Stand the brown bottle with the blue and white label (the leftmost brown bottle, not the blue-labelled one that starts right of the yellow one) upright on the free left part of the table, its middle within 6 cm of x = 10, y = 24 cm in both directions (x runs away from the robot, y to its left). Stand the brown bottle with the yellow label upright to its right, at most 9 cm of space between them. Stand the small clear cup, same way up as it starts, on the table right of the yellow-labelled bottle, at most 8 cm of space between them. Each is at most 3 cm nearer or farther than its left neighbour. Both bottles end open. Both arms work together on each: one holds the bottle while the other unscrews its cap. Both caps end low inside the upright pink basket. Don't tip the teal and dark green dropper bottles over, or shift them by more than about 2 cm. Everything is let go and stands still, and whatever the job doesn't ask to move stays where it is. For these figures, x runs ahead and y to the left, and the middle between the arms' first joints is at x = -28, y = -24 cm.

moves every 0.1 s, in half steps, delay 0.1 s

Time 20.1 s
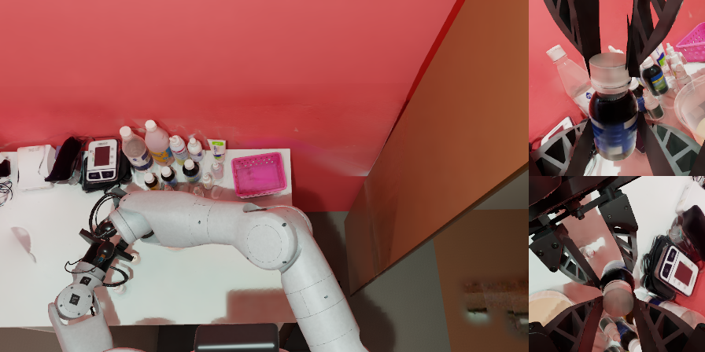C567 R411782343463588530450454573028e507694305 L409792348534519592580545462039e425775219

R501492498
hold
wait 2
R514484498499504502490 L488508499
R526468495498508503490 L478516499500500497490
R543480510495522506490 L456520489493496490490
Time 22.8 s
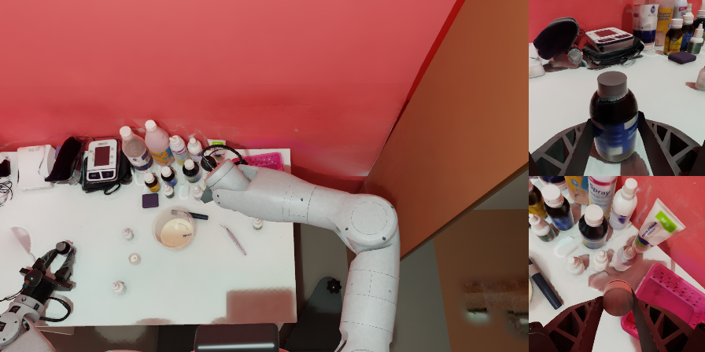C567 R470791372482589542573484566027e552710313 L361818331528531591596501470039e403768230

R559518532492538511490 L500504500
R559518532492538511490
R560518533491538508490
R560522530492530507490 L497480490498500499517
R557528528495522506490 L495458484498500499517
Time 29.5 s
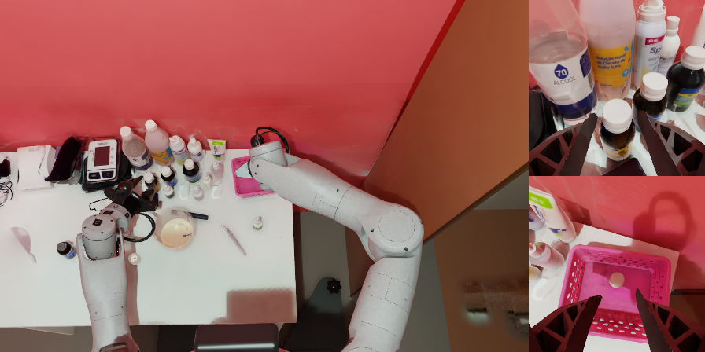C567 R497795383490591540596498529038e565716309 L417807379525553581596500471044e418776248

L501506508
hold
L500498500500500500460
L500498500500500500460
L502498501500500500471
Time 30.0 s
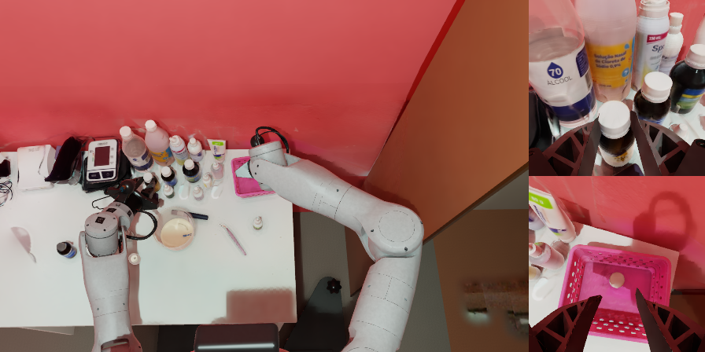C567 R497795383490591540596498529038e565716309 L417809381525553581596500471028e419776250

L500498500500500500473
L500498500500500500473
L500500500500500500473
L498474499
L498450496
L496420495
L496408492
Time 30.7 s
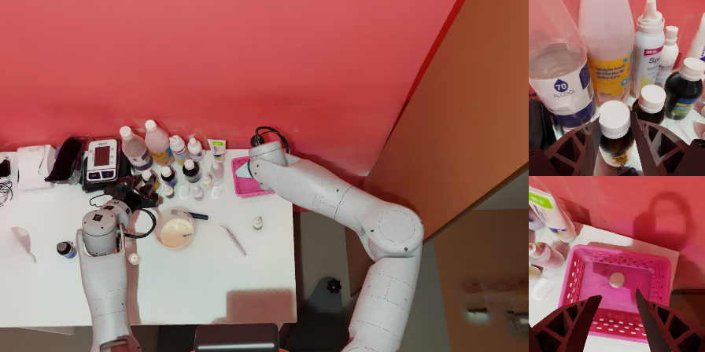C567 R497795383490591540596498529038e565716309 L418803381525553581596499471028e418776250

L495414494
L495430496
L497462498
L499484502
hold
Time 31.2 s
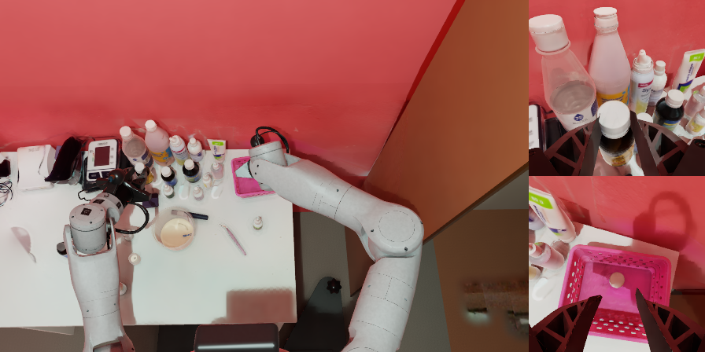C567 R497795383490591540596498529038e564716310 L417787379525553581596500471028e415774250

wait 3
R480496490499500502500 L484500475
R460490480499498504500 L468502449500502500490
R448486473499496504500 L458506436
R448486473500496503500 L458508436499502502490
R446486475502496504500 L458506436
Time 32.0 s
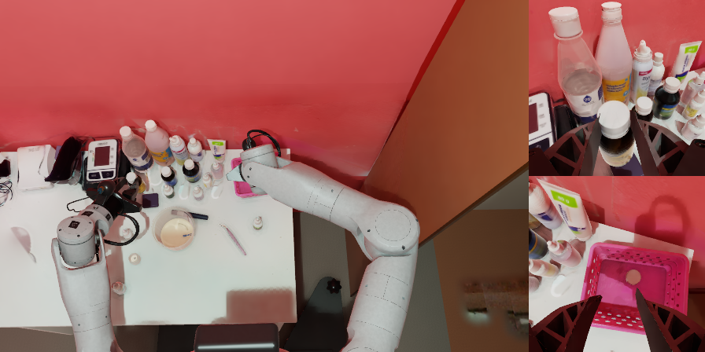C567 R490793380487591539595501530038e562716310 L411787370526552581595500469028e412774243

R448486473499496504500 L458506436499502502490
R449486474499496504500 L461506436
R448484476499496504500e482512504 L459506434497502500490
R449486474499496504505e480514503 L459506434
R446490469499496504505 L458506436
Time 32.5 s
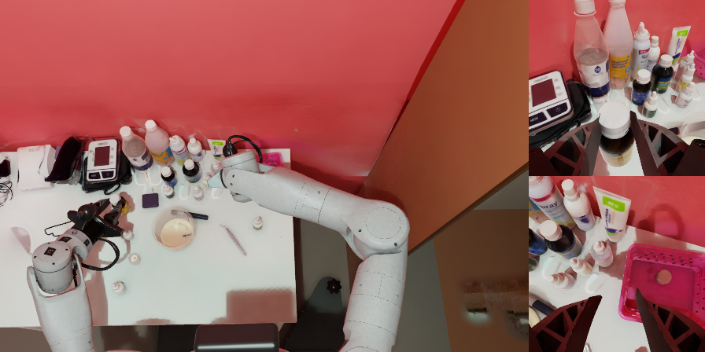C567 R477790374483591539595504532040e557716312 L402787355528553580594499467028e409771229

R447490470499496504500 L459508434499502502490
R447488470499494504500 L459506434
R450488473499496504500 L458506436
R448488473499496504500 L460506437499502502490
R448488473 L463510440
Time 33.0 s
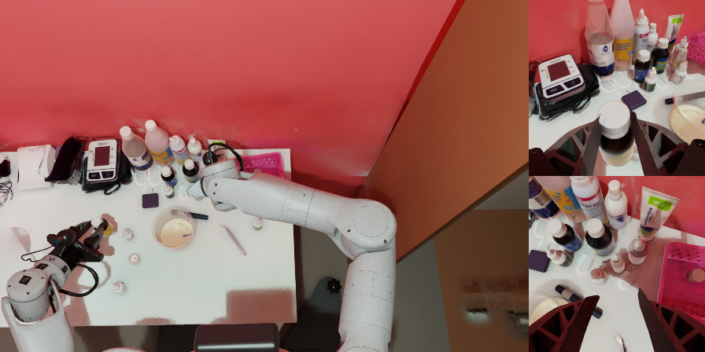C567 R464787367478590537593508536043e551717313 L392787339530553580594500465028e408767217

R449490474499496504500e472516501 L462516441
R451488476499496504505e474518501 L470528453498500499490
R452490474499498504505 L478540463
R448488473499498504500 L487556478
R449490474499496504500 L492566487
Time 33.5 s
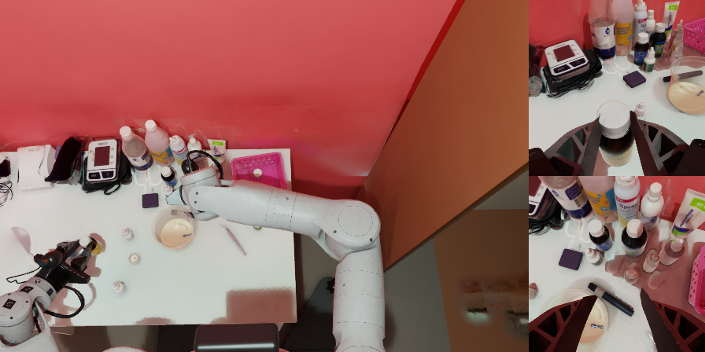C567 R451784360474589536592511538048e543719313 L385793328531553579593500464028e409765211

R449490474 L498572493
R451490476499496504500 L500568497
R451492476499496504500 L501552498
R451494478499496504500 L500536500e513512512
R448496476499494502500 L500518500e510510510
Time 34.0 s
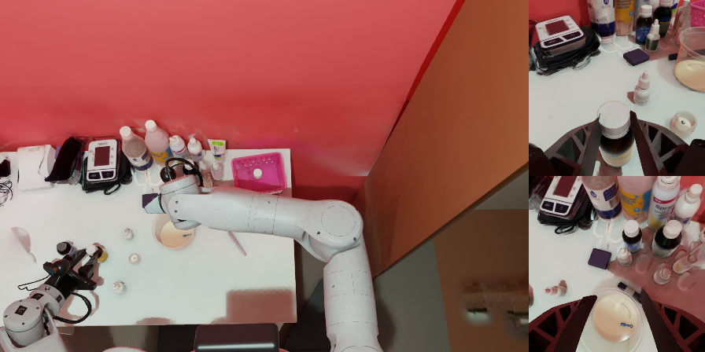C567 R438781354469588535590515541048e535720313 L384808327531553579593500464028e411766211

R448498479499494502500e459516492 L502506501
R448502479499492502500e459518492
R448506479499494502500
R447506480500492500500 L500508500506502499528
R453508482500492500500 L500514500510500497528
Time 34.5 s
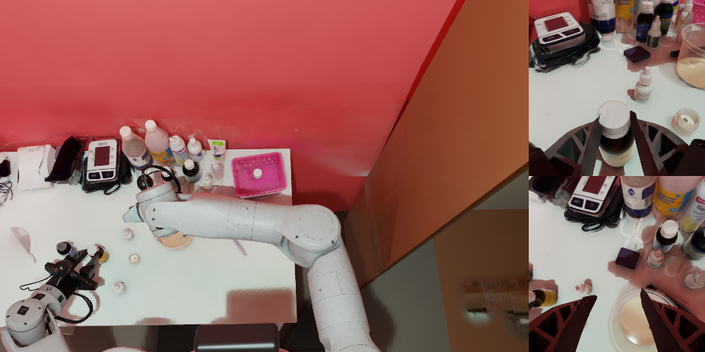C567 R424781348466588533587516547048e524721311 L385809327531552579593500464030e413768212

R473508490 L500514500505498496523
R479508492500496500500 L500520500509500494500
R478506493500494500500 L499524502515500494500
R479506492 L501530498513498492500
R482506494501496498500 L503522502513500492500
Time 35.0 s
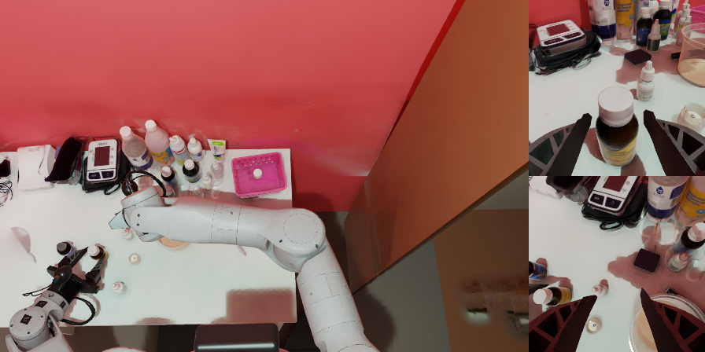C567 R416782345464588531584517551048e517722309 L384814327532543584593501464055e415769214

R486506495 L502518501509500494500
R492504497 L502514501505500496500
R492504497 L503512500505500496500
R491504496500498500500 L502512501508500496500
R488504496 L502514501508500496500
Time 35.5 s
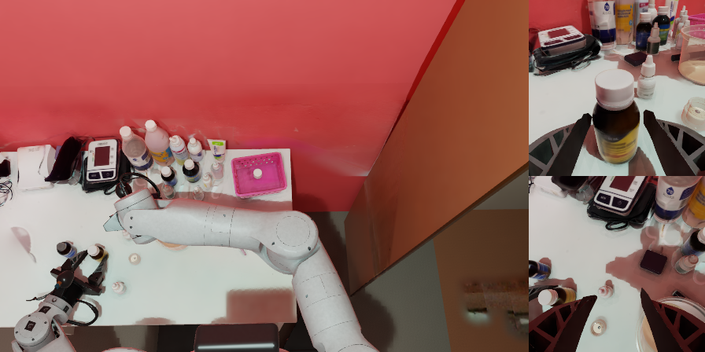C567 R413783344464588531584516552048e514721308 L384817327534535587593501463055e416771217

R490504497500496500500 L502514501506500495500
R495504496 L502508501502500497460
L500504500500498500460
L501500498500500500460
L501500498500500500461
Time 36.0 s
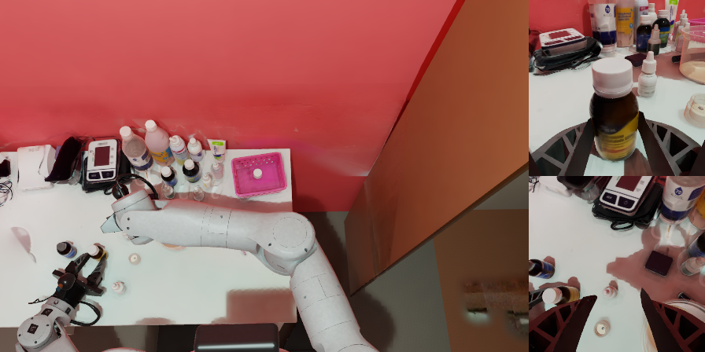C567 R411783344463588530583517554048e513721308 L384819328535531589593500464039e416772219

L501500498500500500461
L500502500500500500461
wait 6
L500452500
L500404500
L508396506505502506490
L516418512507502510490
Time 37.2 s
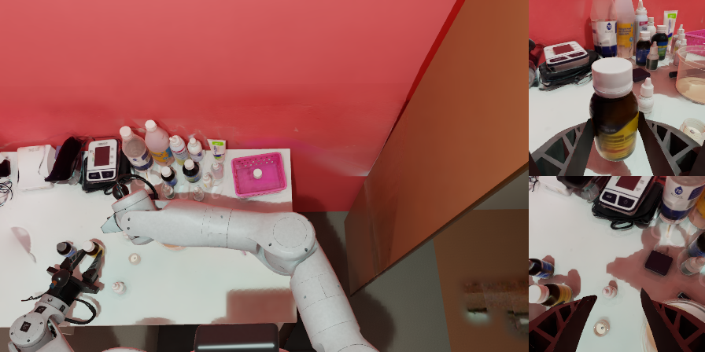C567 R411783344463588530583516554048e513722308 L385807328535531589593500464039e417771216

L530450527511504516490
L541474538514506521490
L552488547519508522490
L554490551520508523490
L555492554519506522490
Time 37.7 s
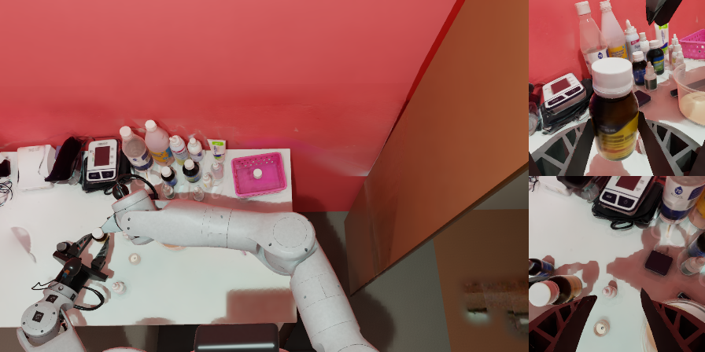C567 R411783344463588530583516554048e513722308 L393799337533526591590521461039e420772215

L552490551517506520490
L534492531512504514490
L529490524510504510490
L528492526510504513490
L528490526509504512490
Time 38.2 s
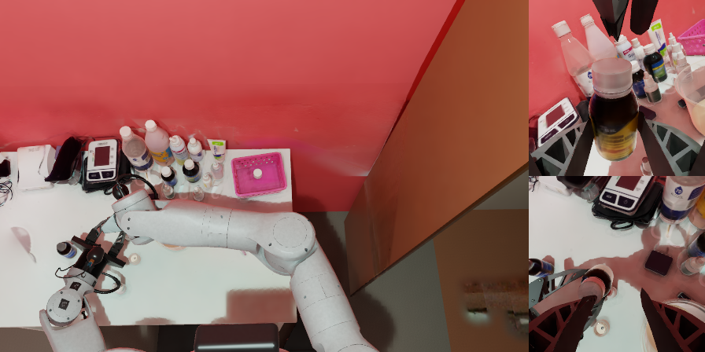C567 R411783344463588530583516554048e513722308 L403798346533521592583539461039e423774219

L520492517507502508490
L520478507506502505490
L523466500
L517472498
L511484496
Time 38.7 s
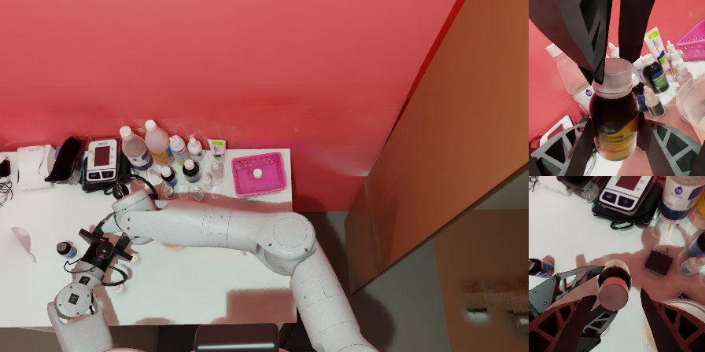C567 R411783344463588530583516554048e513722308 L408793349534518592581545462039e425775220

L505494496
hold
hold
hold
R497500500500500500492
R497500500500500500492
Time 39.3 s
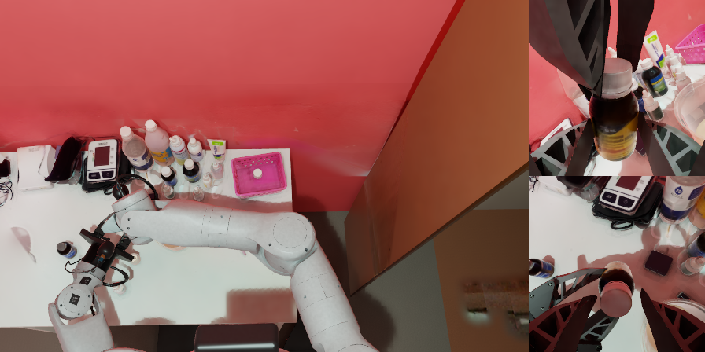C567 R411783344463588530583516554046e513722308 L409792349534518592580545462039e426775219

R497500500500500500460
R497500498500500500460
R499500502500502500473
R499500502500502500473
R500500500500500500473
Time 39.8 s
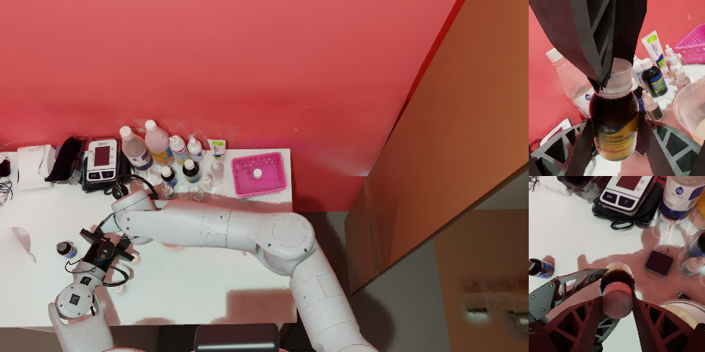C567 R411783344463588530583516554028e513721308 L409792348534518592580545461039e426775219

R500500500518458486490
R500500500534416471490
R503498502541404466490
R503498502542404464490
R503498502544402465490
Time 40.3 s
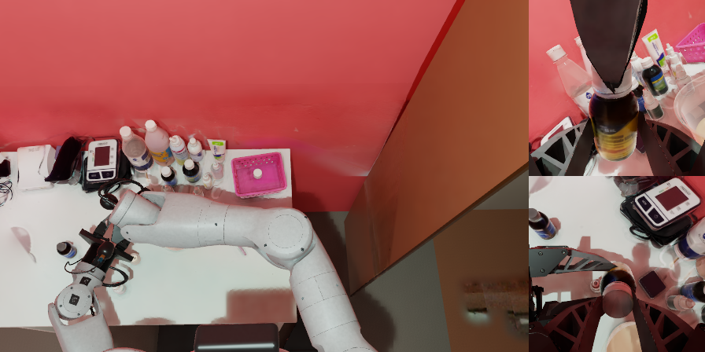C567 R410784343462588529541488591028e512713308 L408792348534518592581545462039e426775219

R505498504546394462490e468394479
R506500502551386458490e464402471
R509498504552382457490e466422469 L506498499
R516486499530436473490 L507498500
R515474496509486492490 L507498500
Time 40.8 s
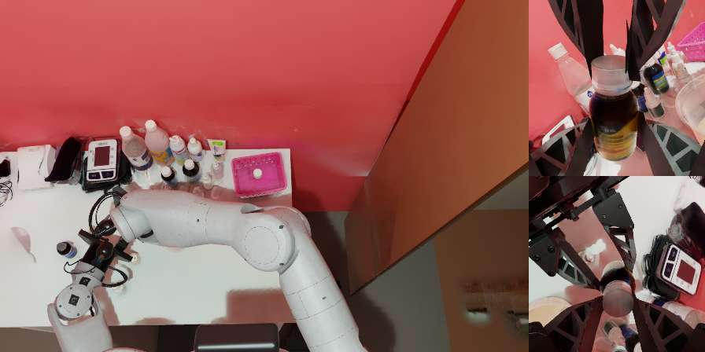C567 R410783343462588529455455577027e506694304 L408792348533519593581545462039e426775219

R508480496
R503492500e512504507
Re508510506
R501502496
hold
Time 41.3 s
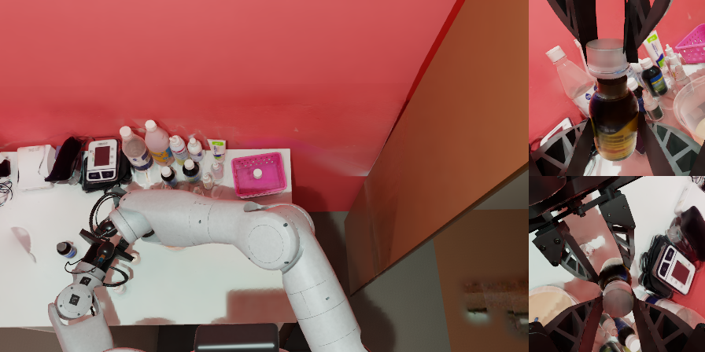C567 R412780343463588530449454572027e507692304 L409792348534518592581545462039e426775219

hold
hold
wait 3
R512484497499504502490 L491510498
R526468495498508503490 L484518495497500498490
R541480506495522506490 L465522476488496486490
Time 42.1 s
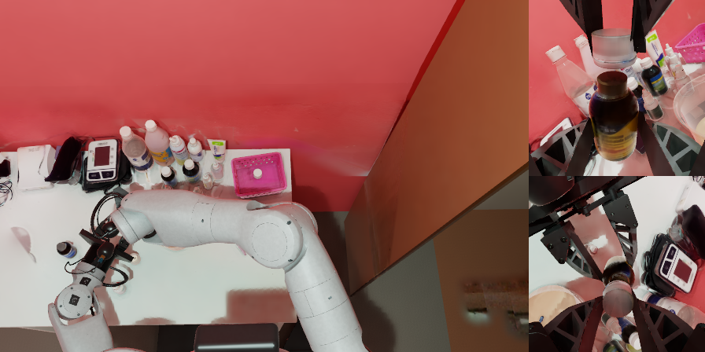C567 R414779342464588530451455574027e510691305 L408793348534518592581545461039e425775219

R552502517493532510490 L450518460484494478490
R557516518490536510490e562538531 L442520451481492478490
R556518519490536510490e560542527 L442522451481492478490
R552520514489536512490 L444520451482494477490
R557518518490536510490 L444522451481494476490
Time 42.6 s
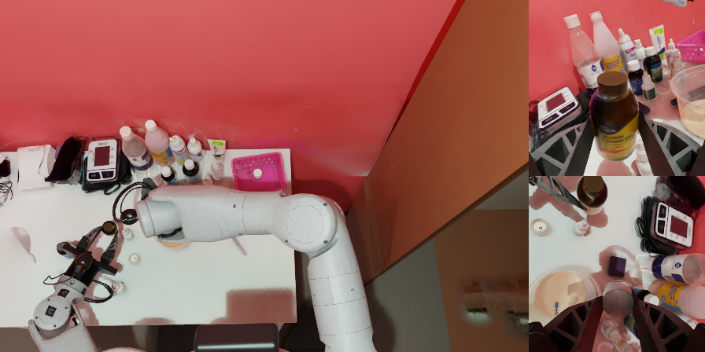C567 R428779348466587536480456588027e524695311 L397797338534524591589523460039e422773216

R555518516490536510490 L448524453481492478490
R554518518492536511490e547524508 L451528456483492482490
R552520517490536513490e544518505 L462540467488496486490
R559516524493536510490 L471550476490498490490
R559518522490536510490 L486558489495498494490
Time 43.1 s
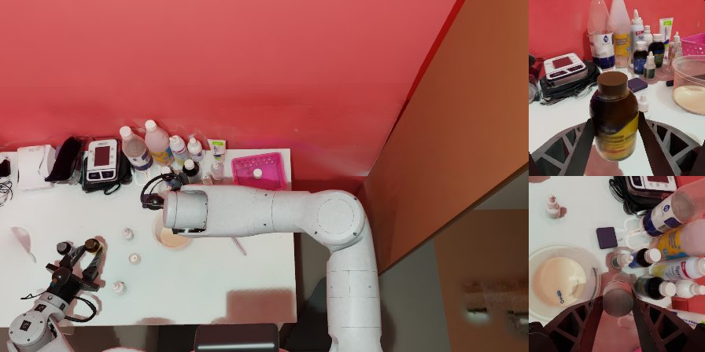C567 R443783354471587540515463592027e537703314 L386805328535530589593502463039e417770214

R554518518489536512490 L497564498
R556518519490536510490e536504499 L500558500
R557518520492536511490e531488498 L499546502
R561512528494536508490 L499526502
R561516526491538508490 L500512500
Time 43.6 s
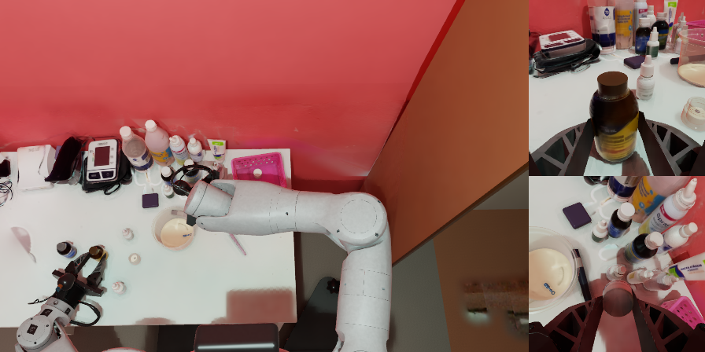C567 R458787360476588542548473584027e548708314 L385818327535531589593500464039e417772218

R556516522492538511490
R558518523493536510490e529498494
R558516523493536510490e526496495 L498504499500500500517
R561514528493538510490 L498504499500500500517
R552514524493534510490 L496474489500500500515
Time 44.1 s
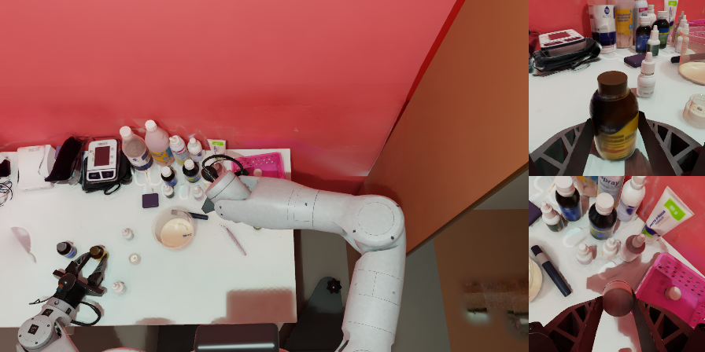C567 R473791366482589542575485564027e556709313 L385819327535530589593500464047e416772218

R541512518494526505490 L493442482
R538510516495524506490 L490430477
R524506511496516505490 L493456482
R526510509496516505490 L492458477
R532510514496522505490 L492446471
